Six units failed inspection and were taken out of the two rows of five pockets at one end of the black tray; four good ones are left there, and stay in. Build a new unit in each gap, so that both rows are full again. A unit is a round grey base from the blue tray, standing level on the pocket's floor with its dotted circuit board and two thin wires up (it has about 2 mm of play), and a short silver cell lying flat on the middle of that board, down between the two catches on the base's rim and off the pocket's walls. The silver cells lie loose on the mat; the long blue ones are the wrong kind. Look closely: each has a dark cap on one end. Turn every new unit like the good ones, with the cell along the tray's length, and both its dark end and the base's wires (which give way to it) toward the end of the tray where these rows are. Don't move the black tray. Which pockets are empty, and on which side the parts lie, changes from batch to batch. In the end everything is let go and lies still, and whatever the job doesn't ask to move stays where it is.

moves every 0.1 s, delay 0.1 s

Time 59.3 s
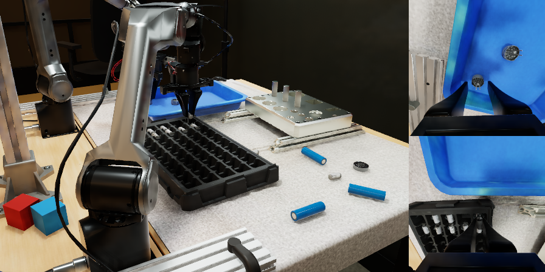C524 R489583475501600501587498549011 L454588530501600501573500432040

R500507500 L500508500
R500505500 L500505500
R500503499 L500503500
R500503499
R501502499
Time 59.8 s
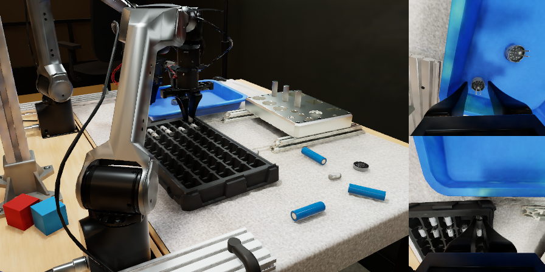C524 R489584475501600501587498549011 L454590530501600501573500432040

hold
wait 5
R500500500500500500514 L500500500500500500480
R500500500500500500507 L500500500500500500480
L500500500500500500489
L500500500500500500494
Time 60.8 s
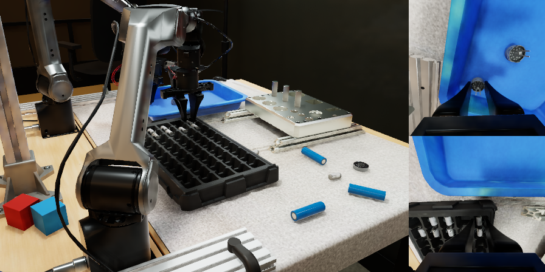C524 R489585475501600501587499550019 L454591530501600501573500432027

L500500500500500500494
L500500500500500500494
L500500500500500500504
R500494500 L500489500
R499487500 L500479500
R503479497500502500500 L502467497501503500500
R508472493500504500500 L505457496501505499500
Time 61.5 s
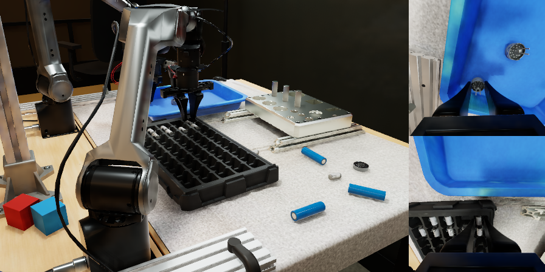C524 R489583475501600501587499550018 L453588530500600500573500432027

R520476482500512501507 L510462487501514499500
R533478473501519501507 L514472477501522499500
R548484461501529501500 L518483465501532500500
R558490455501535501500 L521489458501539500500
R562493452502539501500 L524492453502544499500
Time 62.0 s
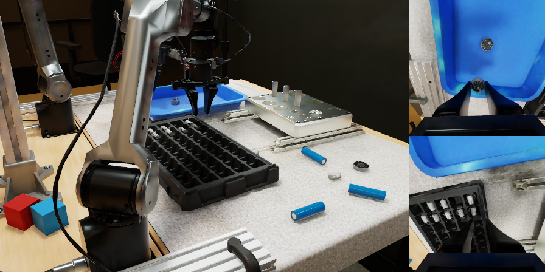C524 R503578463501600498597500526025 L459578521500600500548500412027

R564493451502541500500 L523494451501545500500
R565493454503542500500 L527496452501546500500
R566493456503543500500 L532495454501545500500
R569494457503543500500 L536495453501545500500
R570494458503543500500 L539495453501545499500
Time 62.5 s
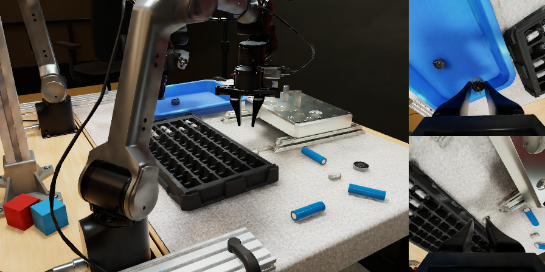C524 R530578443500600498595499468025 L471578501500600501485501401027

R570494456503543500500 L535496451501545499500
R569494455503543500500 L530496449501544499500
R563499450502542500500 L520497449501542499500
R556503446502541501500 L513498449501541500500
R542512451501535501500 L506502457501534500500
